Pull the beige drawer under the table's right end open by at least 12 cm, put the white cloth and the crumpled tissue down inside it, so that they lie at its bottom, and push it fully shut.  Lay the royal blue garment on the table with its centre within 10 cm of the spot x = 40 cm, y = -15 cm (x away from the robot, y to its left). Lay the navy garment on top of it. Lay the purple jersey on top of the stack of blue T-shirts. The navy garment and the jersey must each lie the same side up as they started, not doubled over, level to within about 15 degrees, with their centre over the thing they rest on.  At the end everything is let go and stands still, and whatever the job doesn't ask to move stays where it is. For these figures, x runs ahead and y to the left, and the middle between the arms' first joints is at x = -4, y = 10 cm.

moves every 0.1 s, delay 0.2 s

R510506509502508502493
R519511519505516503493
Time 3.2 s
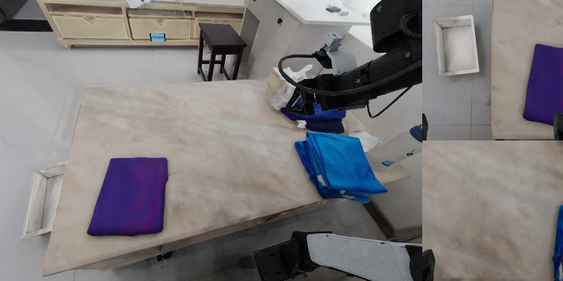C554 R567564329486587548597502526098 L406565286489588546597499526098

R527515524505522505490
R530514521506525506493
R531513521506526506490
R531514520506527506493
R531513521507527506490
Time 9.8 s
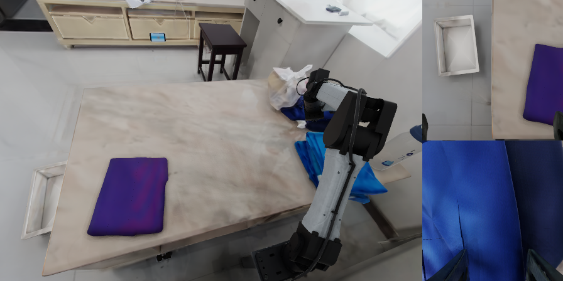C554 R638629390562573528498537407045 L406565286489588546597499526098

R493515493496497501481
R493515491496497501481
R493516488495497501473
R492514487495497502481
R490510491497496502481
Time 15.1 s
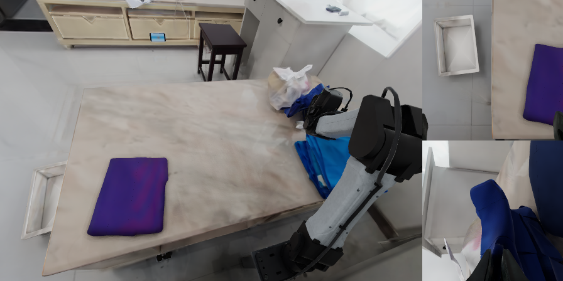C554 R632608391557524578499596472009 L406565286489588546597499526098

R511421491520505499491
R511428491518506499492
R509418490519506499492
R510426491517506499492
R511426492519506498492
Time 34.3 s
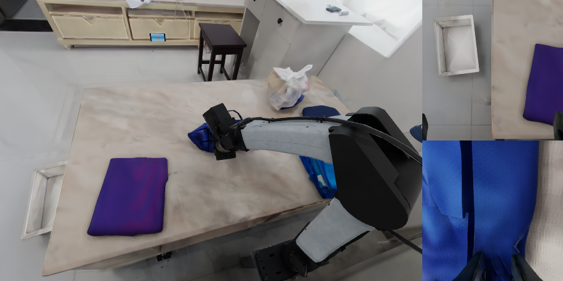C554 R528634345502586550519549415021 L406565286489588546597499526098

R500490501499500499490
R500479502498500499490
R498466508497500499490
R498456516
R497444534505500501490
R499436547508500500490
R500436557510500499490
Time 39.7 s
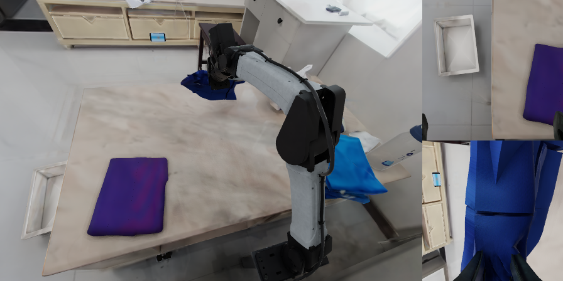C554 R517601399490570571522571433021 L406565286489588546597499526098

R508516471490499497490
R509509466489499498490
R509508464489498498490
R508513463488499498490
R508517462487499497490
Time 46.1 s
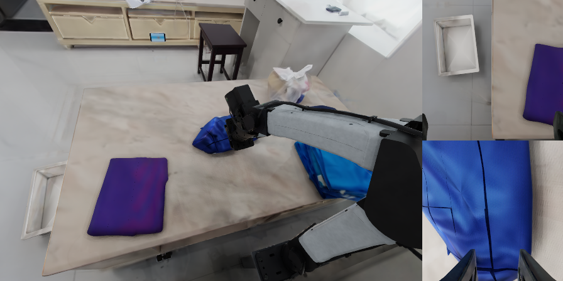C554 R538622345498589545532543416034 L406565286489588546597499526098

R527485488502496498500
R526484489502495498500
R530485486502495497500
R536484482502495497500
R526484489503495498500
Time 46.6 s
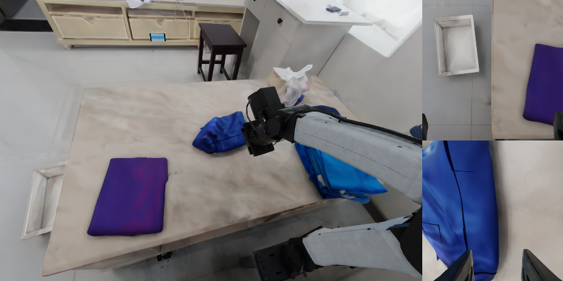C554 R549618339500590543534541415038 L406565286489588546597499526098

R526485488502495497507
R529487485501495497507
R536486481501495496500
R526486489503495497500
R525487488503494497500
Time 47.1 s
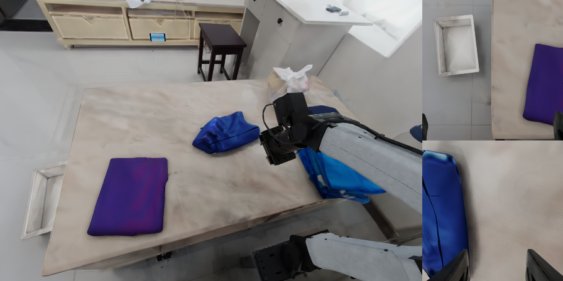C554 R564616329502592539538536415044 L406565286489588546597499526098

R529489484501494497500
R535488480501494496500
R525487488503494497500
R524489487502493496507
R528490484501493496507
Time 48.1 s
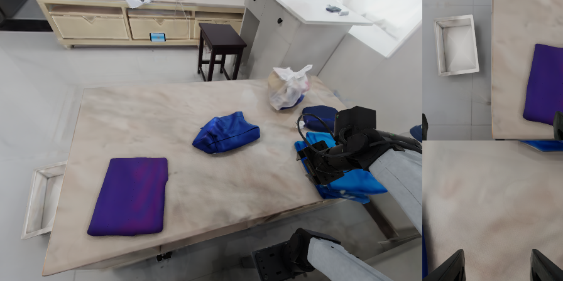C554 R589612314507593535543529415051 L406565286489588546597499526098

R523492485502492495500
R521494485502491496505
R525495481501493498505
R531495476500494498500
R521494485501493498500
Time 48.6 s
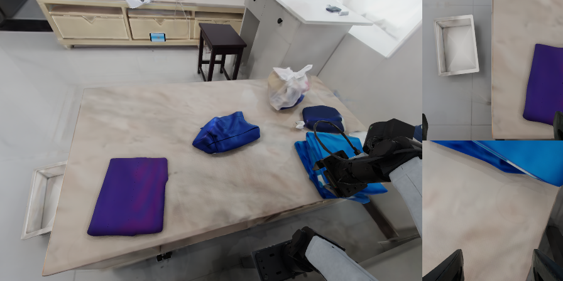C554 R600611305509594533545525414054 L406565286489588546597499526098

R522495486501492497500
R526494483501494497500
R532495478500495497500
R525492486502494497500
R527491488502493496500
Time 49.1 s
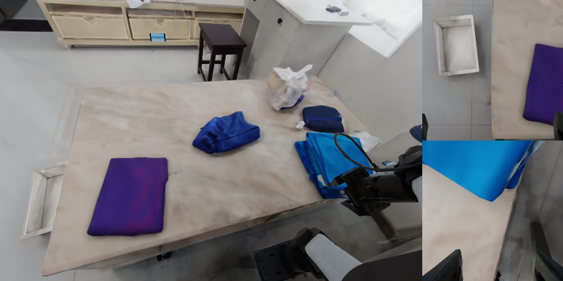C554 R609614295507596528544523413055 L406565286489588546597499526098

R532492485502494495500
R537495480500495495500
R528494486501495495500
R530498489501495495500
R535503489501496495500
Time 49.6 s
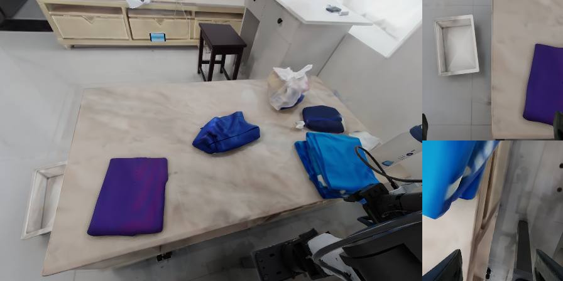C554 R620617284504597524542520412055 L406565286489588546597499526098

R542508486500498495500
R533502491501497494500
R533506495505500493500
R536512498509503493500
R536521498511506496500
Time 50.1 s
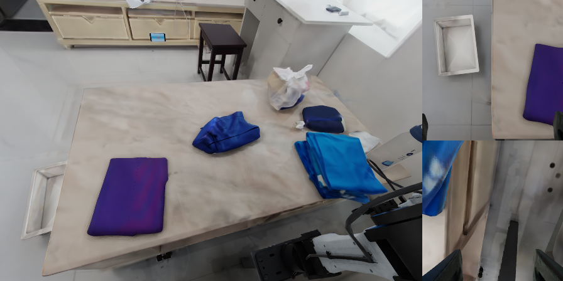C554 R629623278502598522542519411055 L406565286489588546597499526098

R521516500509504499500
R516519505510503500500
R520523508511504498500
R522531509512506499500
R513522507509505501500
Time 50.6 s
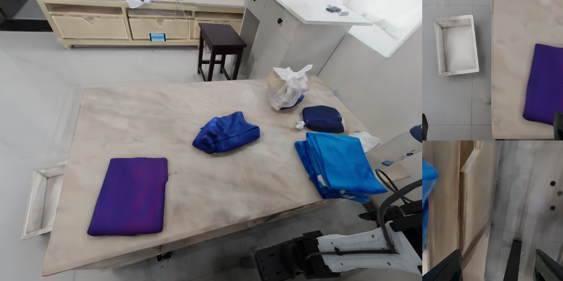C554 R640633277508595531537526411055 L406565286489588546597499526098

R513521508510506501500
R519523510511508499500
R521531511512509501500
R513522508509507502500
R513520511509507502500
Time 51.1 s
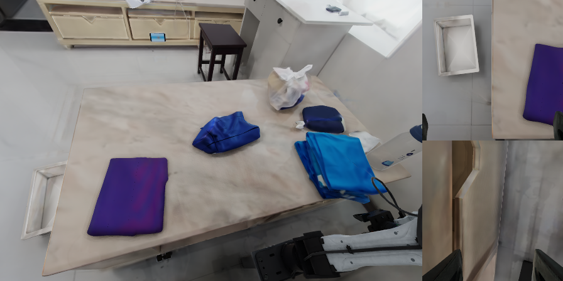C554 R647646280511591540531535412055 L406565286489588546597499526098

R519521515510507500500
R521528518511507501500
R515519514510506501500
R518515519509503500500
R524515526510502498500
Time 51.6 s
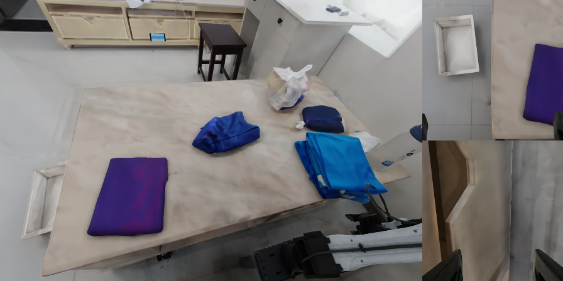C554 R651659283511588546523543413055 L406565286489588546597499526098

R526520529510501499500
R521513524508501499500
R521508521508501499500
R522505521507501497500
R523505520507501497500
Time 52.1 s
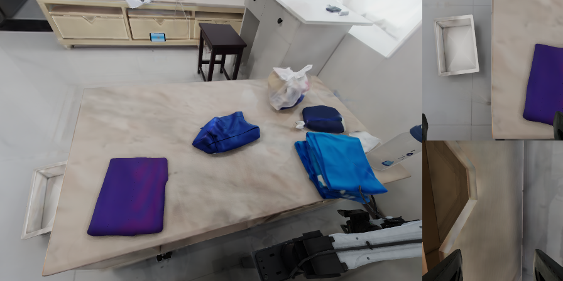C554 R654670290509585553519550416055 L406565286489588546597499526098

R519504518506500498500
R518502515506500498500
R518500514506500497500
R517498513505500496500
R517498513505500496500
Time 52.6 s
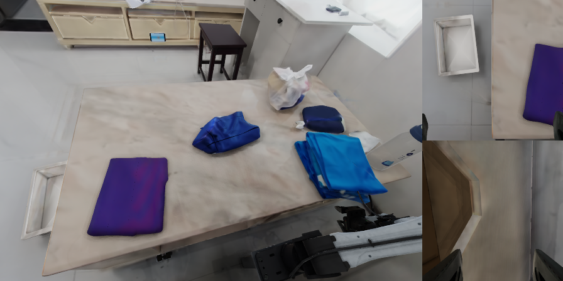C554 R658675296508582556517555418055 L406565286489588546597499526098

R517498512505500496500
R517499512505500497500
R515497510504500497500
R515495509504500496500
R515494507504500496500
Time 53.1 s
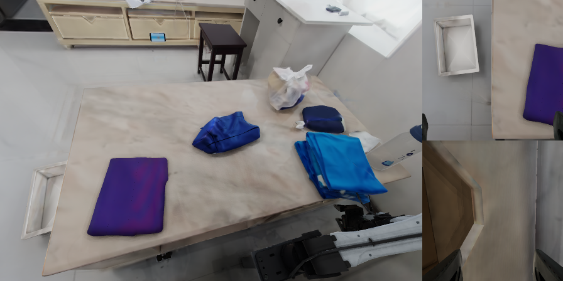C554 R659678298508581558517556419055 L406565286489588546597499526098

R514494506503500496500
R513494506503499496500
R514493506503499496500
R511494505503499497500
R506497503
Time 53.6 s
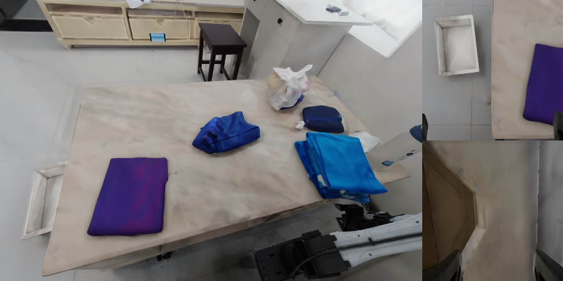C554 R660678299509580559517557419055 L406565286489588546597499526098

R502499501
hold
hold
hold
hold
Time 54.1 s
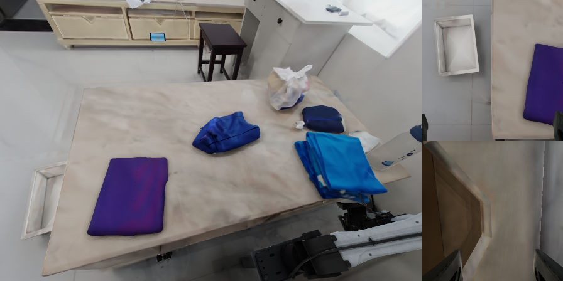C554 R662676301510579561518559421055 L406565286489588546597499526098

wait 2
R501512509
R502524518
R500533525
R496525518499501503500
R499522514498503502500
R504522514498503501500
R505525514497503501500
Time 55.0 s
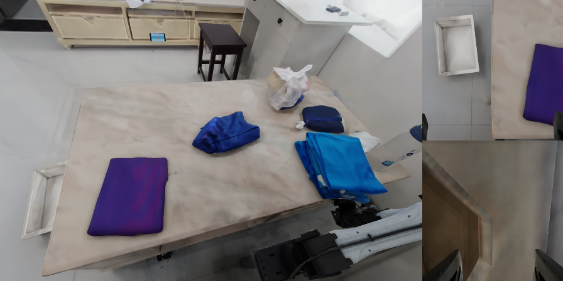C554 R663685308509578562522560423055 L406565286489588546597499526098

R502525512497503502500
R506515493493503500500
R511506477490503499500
R518497466486502497494
R527490460484501494494
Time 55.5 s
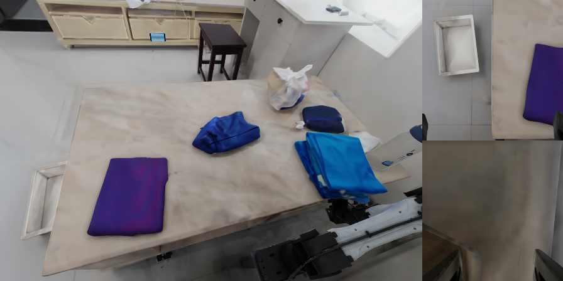C554 R664694312509579561520558421055 L406565286489588546597499526098

R528489462485502492500
R536485458480503489494
R542479457476503488494
R541480464478503488500
R547475462477503486495
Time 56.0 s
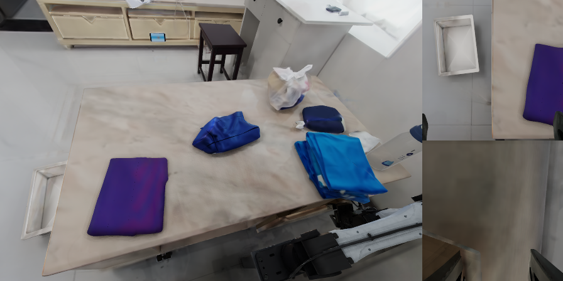C554 R666693304506586551521549415047 L406565286489588546597499526098

R549471458475503486500
R546472463479503486500
R549469460477503484500
R548467456474503485500
R548466451471502484494
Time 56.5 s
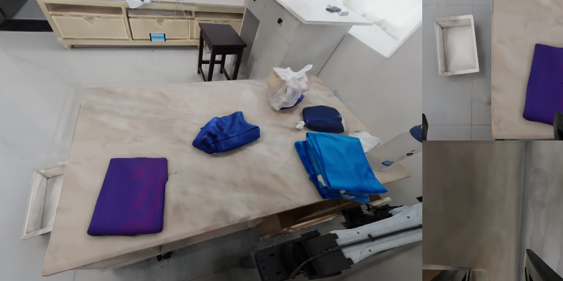C554 R673691296510594533524530408041 L406565286489588546597499526098

R552464450470502482494
R550465457476503482500
R549466463480504482500
R549466464482504482500
R541467464484504485500
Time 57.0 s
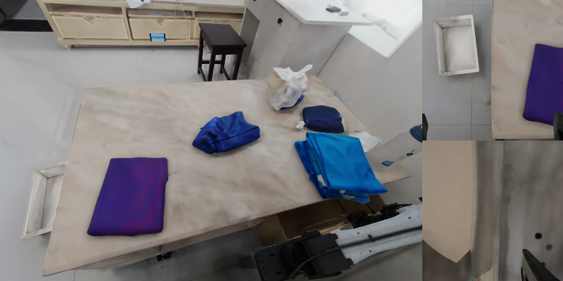C554 R676689286511599511528508404036 L406565286489588546597499526098

R533470465486504488500
R531471467487504488500
R530471469488504489500
R530471472489503489500
R529471474489503489500
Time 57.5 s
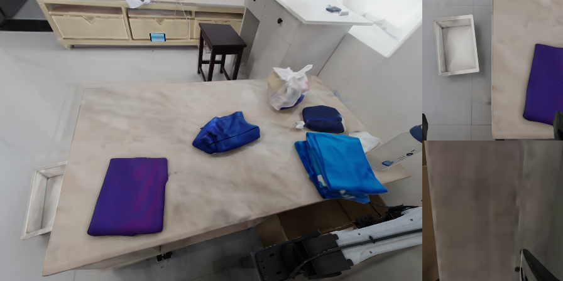C554 R683687278519598498528493404036 L406565286489588546597499526098

R529470475490503489500
R528471476490504489500
R528471477491504489500
R527471480492504490500
R526471482493504490500
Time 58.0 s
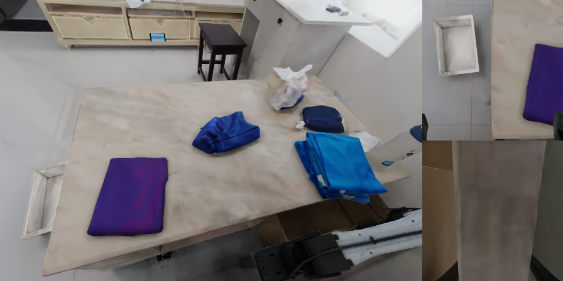C554 R684687274521598493529487405036 L406565286489588546597499526098

R526472484494504490500
R525472485494504490500
R525472485495503490500
R524473486495503491500
R520477487496503492500
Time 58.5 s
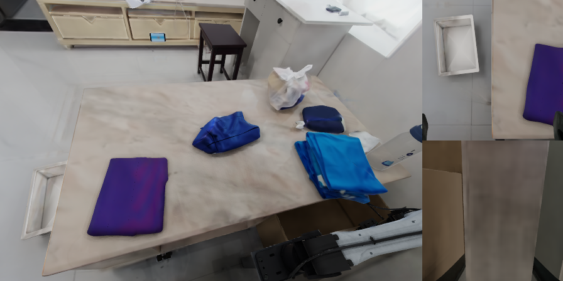C554 R685686272522597490528484405036 L406565286489588546597499526098

R513485490496503495500
R504495495497501498500
hold
R496503502
R495504504
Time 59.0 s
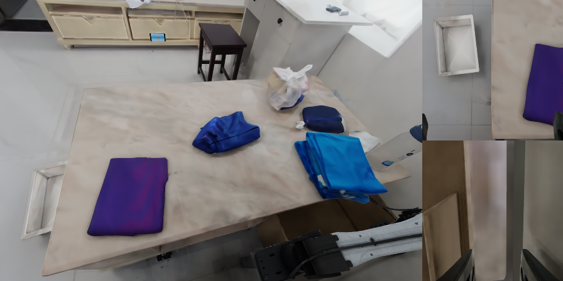C554 R692679268530594485524477406036 L406565286489588546597499526098

R495504504
R496504504
R496503503
R496504503
R496503503
R496503503
R496503503
R488481506
R480458509
R470441509504499502500
R467437511507498501500
R458444509509498503500
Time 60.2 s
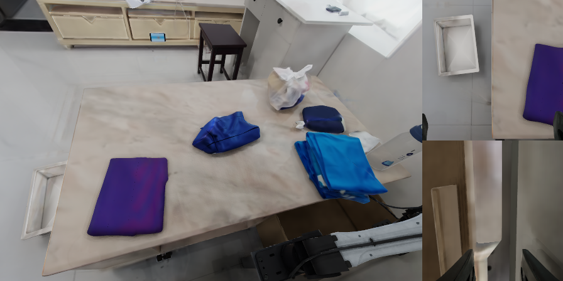C554 R688671268529594484525477406036 L406565286489588546597499526098

R451452509511497506500
R450455510511496507500
R452454511512495507500
R453452511509492507504
R454452512507489507500
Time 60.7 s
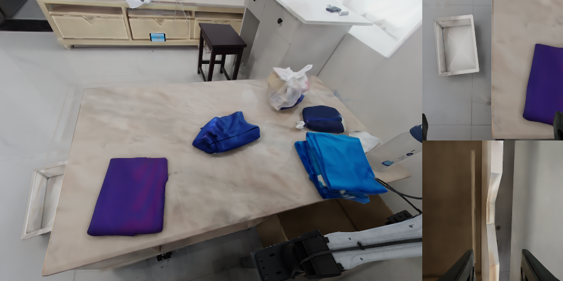C554 R674646270528596492527484405036 L406565286489588546597499526098

R455452513505487506507
R456452515505486506505
R458453523505485506507
R464452530505484505505
R474463539506491502500
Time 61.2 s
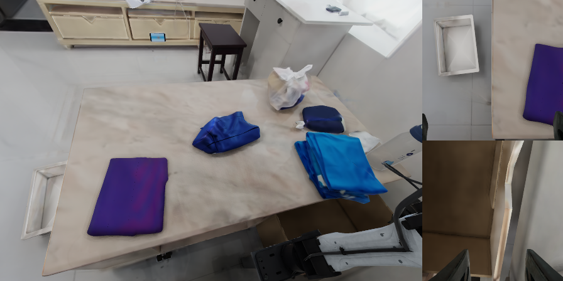C554 R652621273519598502541494409045 L406565286489588546597499526098

R481474542507499500500
R482484541508506501500
R486490530506508502500
R489494532506511502500
R490497537506512501500
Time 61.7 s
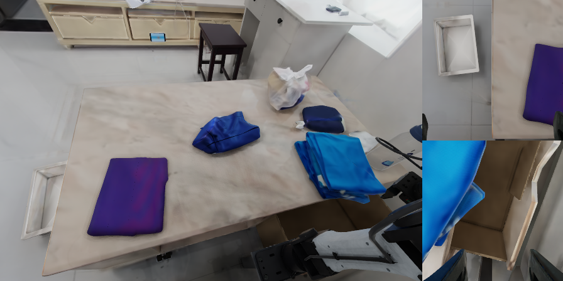C554 R643608286518598509551498414048 L406565286489588546597499526098

R489499543507513501500
R494500533506513501500
R496502533505514501500
R497503537504514501500
R495505544504513501500
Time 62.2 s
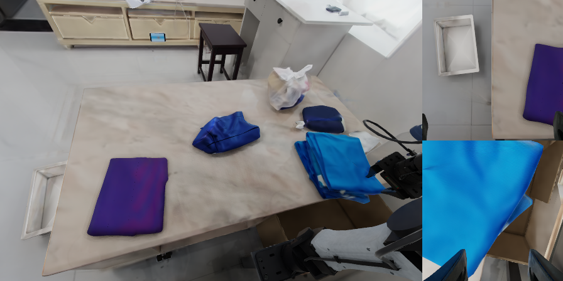C554 R637606301520597516543506410048 L406565286489588546597499526098

R497507532503512502500
R497507532503513501500
R498507536503514501500
R496507544503514500500
R498508533502512501500
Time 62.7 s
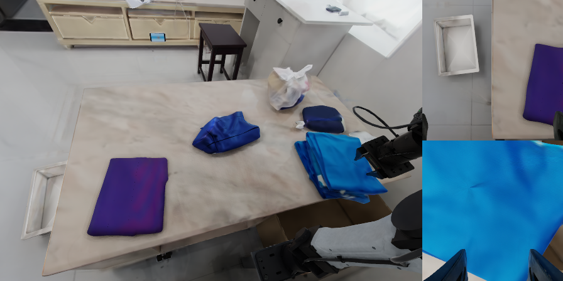C554 R634606316523595520534511407048 L406565286489588546597499526098

R498508533502513501500
R498507536503513500500
R495508544503513500500
R497509533502512500500
R498509533502512500500
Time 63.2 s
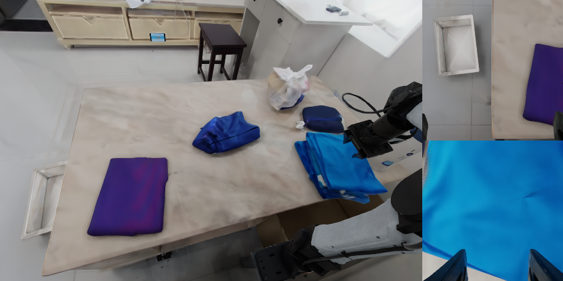C554 R632606331527594523525516404048 L406565286489588546597499526098

R498509536502512500500
R496510544502511500500
R497511534501509500500
R497511533501510500500
R497510537502511499500
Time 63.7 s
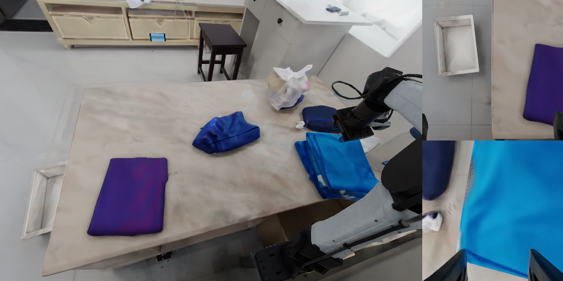C554 R629607346530592524516521403048 L406565286489588546597499526098

R494511544502511499500
R495514532500509500500
R495515530499510500500
R496514533500511500500
R494515541501511499500
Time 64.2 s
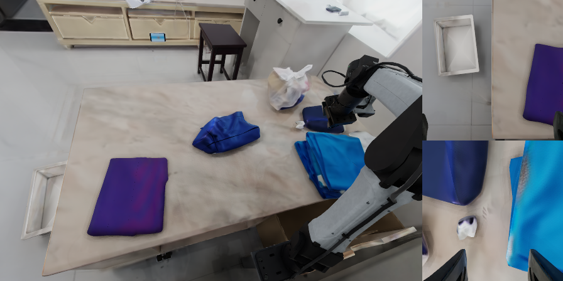C554 R626607361533590527508526404048 L406565286489588546597499526098

R494517530499509500500
R495525527497509500500
R496530529497510500500
R495536533496509500500
R494534523495508500500
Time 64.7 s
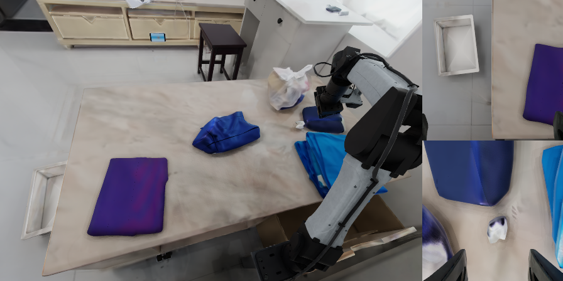C554 R624608376536589527500529404048 L406565286489588546597499526098

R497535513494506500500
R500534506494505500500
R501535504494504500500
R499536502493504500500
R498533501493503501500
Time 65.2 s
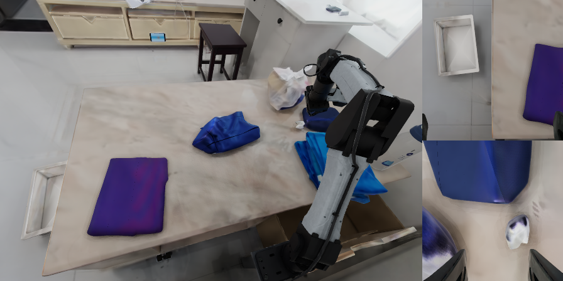C554 R623615384537590523495527404048 L406565286489588546597499526098

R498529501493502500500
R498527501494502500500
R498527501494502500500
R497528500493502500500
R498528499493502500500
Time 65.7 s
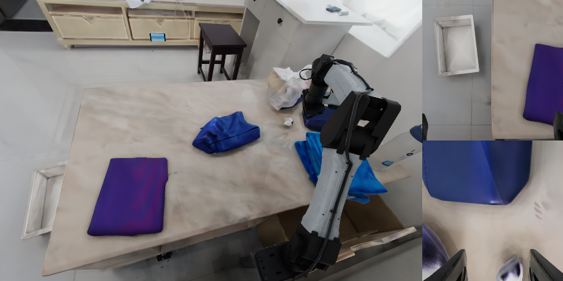C554 R623622385537591520493524403048 L406565286489588546597499526098

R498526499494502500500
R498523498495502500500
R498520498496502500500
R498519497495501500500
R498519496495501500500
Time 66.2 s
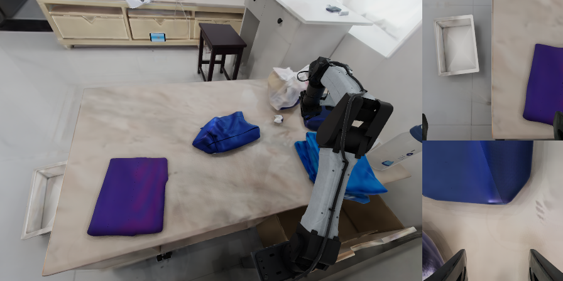C554 R623625386537591517492522403048 L406565286489588546597499526098

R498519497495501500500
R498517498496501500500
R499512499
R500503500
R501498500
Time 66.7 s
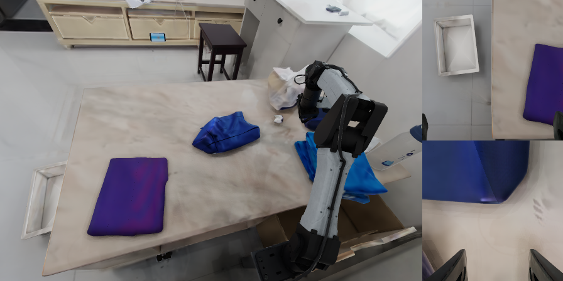C554 R622629385537592514491518402048 L406565286489588546597499526098

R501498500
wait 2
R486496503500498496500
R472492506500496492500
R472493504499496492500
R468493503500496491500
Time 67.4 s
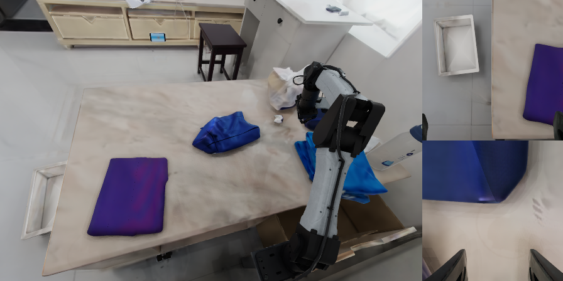C554 R621629386539591513492518402048 L406565286489588546597499526098

R472492502500497490500
R481490500501499491500
R482488503503499492500
R483490503502500493500
R484492503502500494500
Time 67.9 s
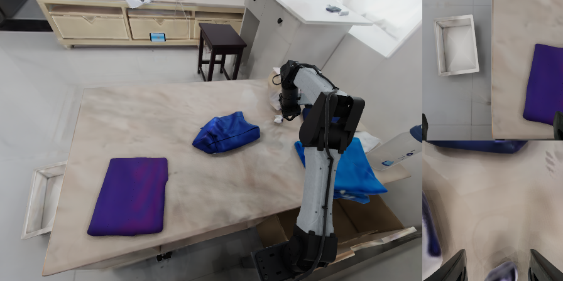C554 R607630389547587514501516401048 L406565286489588546597499526098

R486493504502500495500
R490497505502500497500
R493500505
R495505503
R494508503
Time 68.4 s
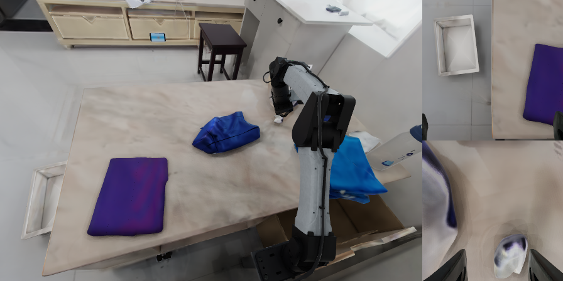C554 R600627391552584518504518402048 L406565286489588546597499526098

R493508503
R493507504
R494506503
R497505502
R499504500
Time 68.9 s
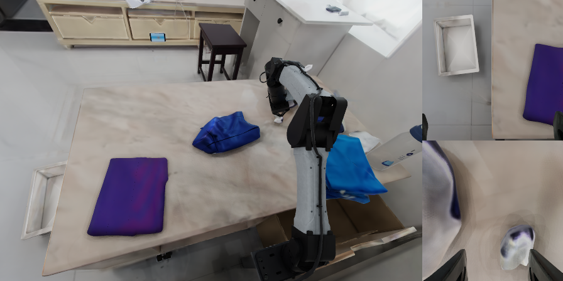C554 R597628393552583518504519402048 L406565286489588546597499526098

R500503499
R501503499
R501503499
R500503499
R500503499
R500503499
R500503499
R500502499
R500502499
R500502500
R500502499
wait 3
